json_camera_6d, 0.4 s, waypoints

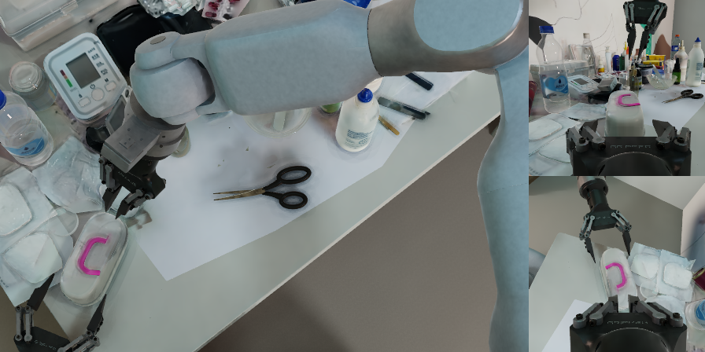R -214 50 1144, -39 55 74, -79 -62 4, 15. L -277 165 1204, 36 -82 45, 93 35 -9, 84. Camera 1262, 0 -29 -96
{"right": {"position": [-0.214, 0.050, 1.144], "rotation": [-0.482, 0.567, -0.668, -0.787, -0.616, 0.045], "gripper": 0.015}, "left": {"position": [-0.277, 0.165, 1.204], "rotation": [0.084, -0.449, -0.890, 0.931, 0.354, -0.090], "gripper": 0.084}}

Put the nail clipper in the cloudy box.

{"right": {"position": [-0.213, 0.049, 1.144], "rotation": [-0.490, 0.559, -0.669, -0.781, -0.623, 0.052], "gripper": 0.015}, "left": {"position": [-0.297, 0.200, 1.126], "rotation": [0.083, -0.447, -0.891, 0.930, 0.355, -0.092], "gripper": 0.084}}
